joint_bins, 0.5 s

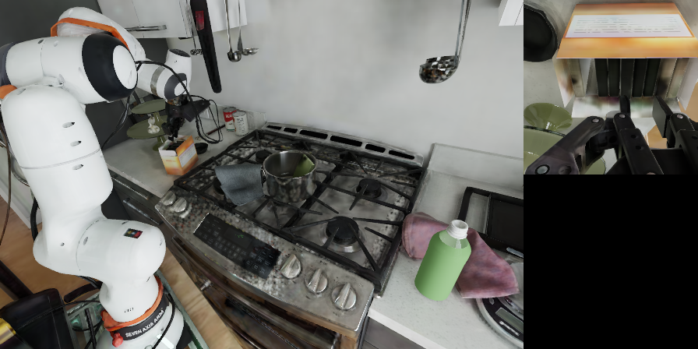R joints 39 9 9 -110 26 125 -88, 363 521 158, -21 37 -91, -85 -52 -2, 27. Camera 53 -485 583, 49 67 -56, 76 -64 -10

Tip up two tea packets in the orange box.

128 128 128 128 128 128 127 79
